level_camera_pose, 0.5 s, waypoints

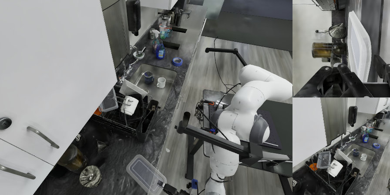R 74 918 126, -86 2 50, 2 100 0, 48. Camera 1067, 0 77 63, 100 0 0
R519729282414502550502600500048

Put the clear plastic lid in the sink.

R519729281414502550501600499000
